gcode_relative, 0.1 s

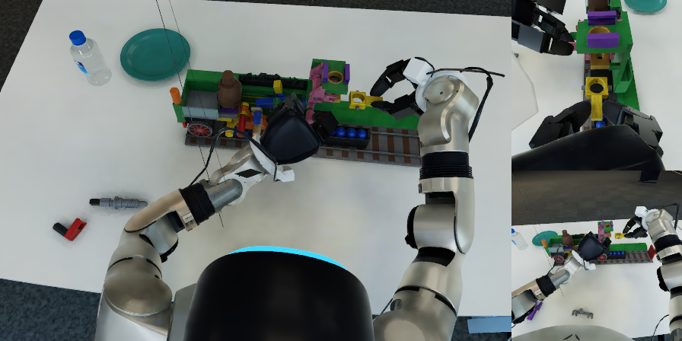R 429 -150 159, -3 68 -74, 100 2 -3, 13, tips -14 70 130, -14 91 128, -51 38 63. L 382 -34 152, 87 -23 -45, 5 -84 54, 12, tips 3 70 124, 4 89 130, 43 37 57. Camera -4 10 699, 44 6 -90, 14 -99 0

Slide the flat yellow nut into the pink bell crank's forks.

T1 G91 G1 X0.2 Y3.0 Z0.3 A0.3 B0.0 C0.0 S0.0
T2 G91 G1 X0.0 Y0.0 Z0.0 A0.0 B0.0 C0.0 S0.0
